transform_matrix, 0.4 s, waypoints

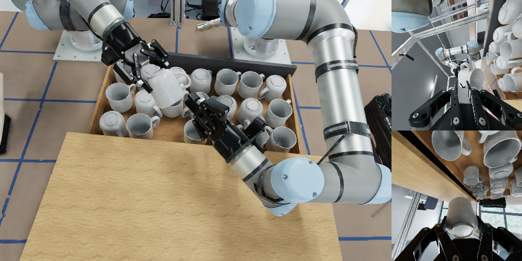R 448 -33 282, 61 68 -42, -78 62 -13, 76. L 511 46 296, -74 -65 16, 1 -24 -97, 27. Camera 878 14 795, -49 7 -87, 2 100 7
right matrix: -0.168 -0.777 0.607 0.448 -0.403 0.616 0.677 -0.033 -0.899 -0.131 -0.417 0.282; gripper: 0.076
left matrix: -0.672 0.010 -0.741 0.511 0.717 -0.244 -0.653 0.046 -0.187 -0.970 0.156 0.296; gripper: 0.027

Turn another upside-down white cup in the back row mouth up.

right matrix: -0.090 -0.732 0.675 0.446 -0.239 0.674 0.699 -0.034 -0.967 -0.098 -0.236 0.290; gripper: 0.036
left matrix: -0.687 -0.179 -0.704 0.511 0.724 -0.255 -0.641 0.039 -0.065 -0.950 0.304 0.301; gripper: 0.026
